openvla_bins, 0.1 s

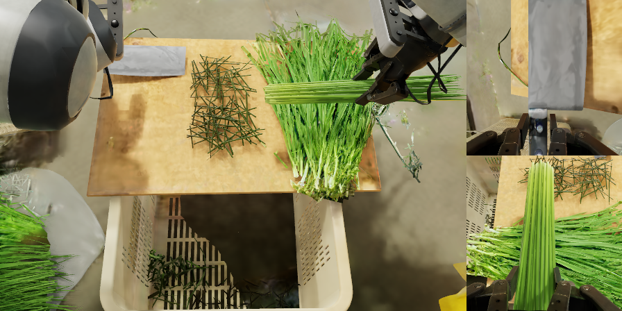R 237 -122 859, -44 43 79, -2 -88 47, 45. L -306 -236 1027, -5 7 100, 4 100 -7, 29. Camera 863, 2 -47 -88

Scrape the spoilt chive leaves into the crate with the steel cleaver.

128 128 128 128 128 128 14 146 122 132 128 129 130 0
